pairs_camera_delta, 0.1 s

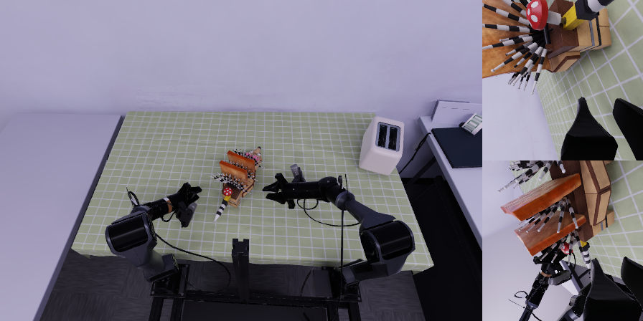R 99 116 964, -81 13 58, 41 83 39, 26. L -171 129 1032, 65 -21 73, -34 78 53, 31. Camera 1016, -2 -57 -82

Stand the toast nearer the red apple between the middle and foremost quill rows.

R: position x=+5 y=+9 z=+5 rotation rx=-4.2 ry=+0.5 rz=+4.6 grip=+1 | L: position x=+0 y=+0 z=+0 grip=+1
